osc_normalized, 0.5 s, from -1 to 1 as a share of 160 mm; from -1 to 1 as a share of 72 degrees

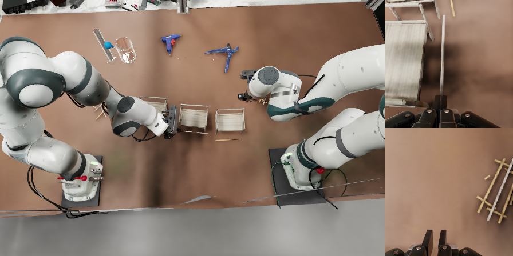R 286 -295 103, 22 -6 -97, 0 -100 6, 12. L 155 64 65, -2 -50 -86, -99 13 -5, 3. Camera -224 12 1145, 34 -2 -94, -5 -100 0

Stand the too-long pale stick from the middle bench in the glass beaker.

[0.049, -0.423, -0.308, 0.024, -0.092, -0.377, 0.74, 0.162, 0.081, 0.530, 0.051, 0.004, 0.015, 1.00]
